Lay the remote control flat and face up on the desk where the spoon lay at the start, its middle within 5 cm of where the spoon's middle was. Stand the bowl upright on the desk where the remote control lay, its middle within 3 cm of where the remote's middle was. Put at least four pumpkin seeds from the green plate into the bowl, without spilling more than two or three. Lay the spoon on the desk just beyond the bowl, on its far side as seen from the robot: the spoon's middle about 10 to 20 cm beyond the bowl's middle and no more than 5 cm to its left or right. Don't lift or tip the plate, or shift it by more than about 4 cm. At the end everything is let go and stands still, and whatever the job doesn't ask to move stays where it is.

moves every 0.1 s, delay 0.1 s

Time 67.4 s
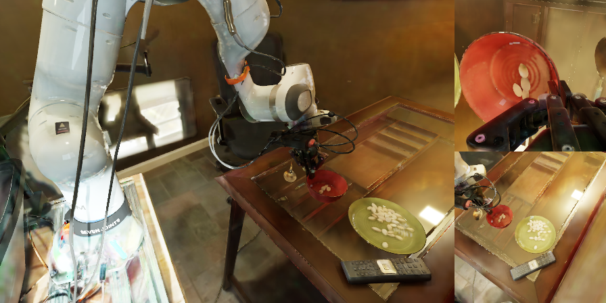C536 R566636398521595477438531572004e474497374

R494468498
R492476499
R490484499
R489491499
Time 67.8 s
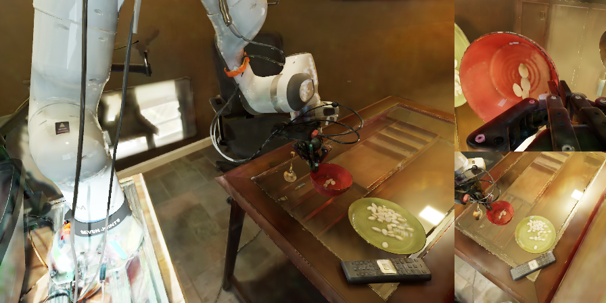C536 R567629398522595476439532572004e472494373

R488494499500499503496
R488494499500499503496
R488494499500499503496
R490494499
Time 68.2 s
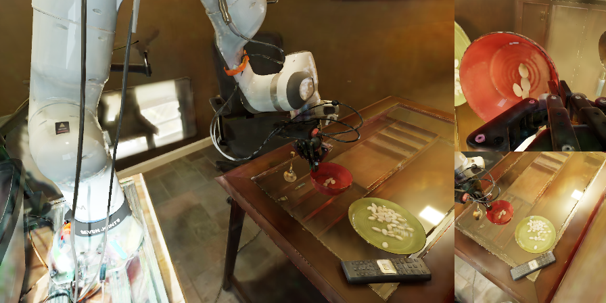C536 R567629398522595476438532572004e471494373

R492495499
R495496498
R498498498
hold
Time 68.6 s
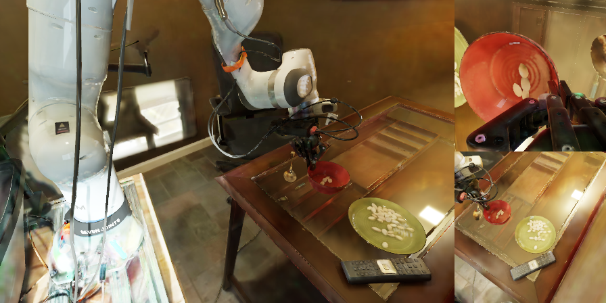C536 R564627398520595476437531572004e470493372

hold
R501502501
R501502501
R501502501
R502502501
R502501501
R502501501
R502501501
R502501501
R502501501
R502501501
R502501501
R502501501
R502501501
R493502504
R483502507
R470501512
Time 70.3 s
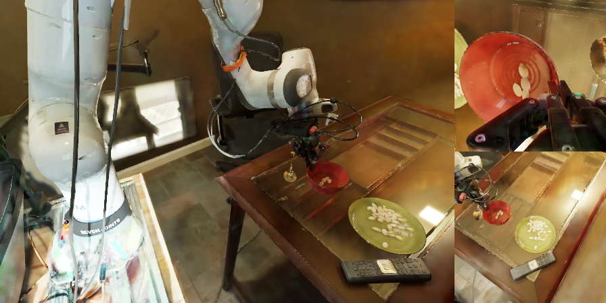C536 R564627398520595477437531571004e469492372

R458500514
R459497512
R456493510
R454491509
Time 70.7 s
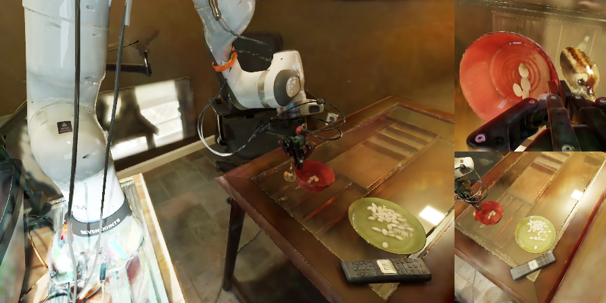C536 R555630403518596477437529572004e467491373

R458491506
R455491508
R453492508
R457492507
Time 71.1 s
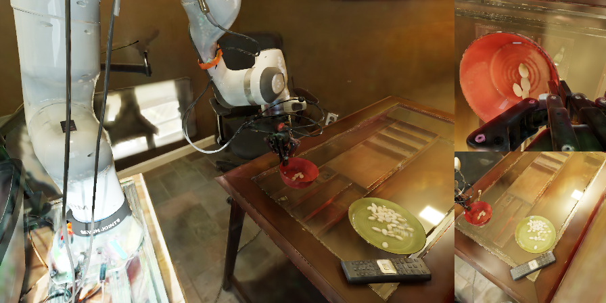C536 R543630408518596476437530572004e462488372

R455492508
R453492508
R458492506
R456492507
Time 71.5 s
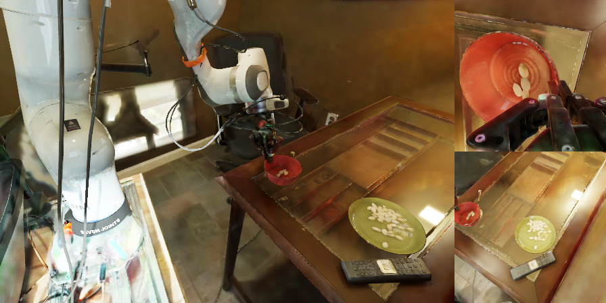C536 R531630412518596477437529572004e457486372

R455491507
R459491505
R460495504
R463499502
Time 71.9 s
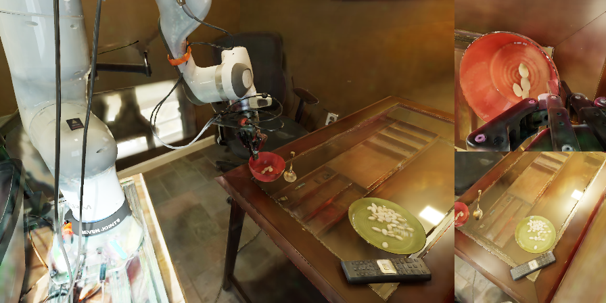C536 R520630417518596478437529572004e453484371

R467501501499501497496
R474501500
R484504498
R491506496
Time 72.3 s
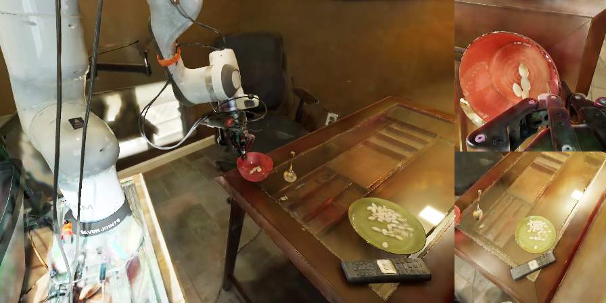C536 R511632419518596477437529572004e451483372

R496508495
R497510497
R498510498
R498511499
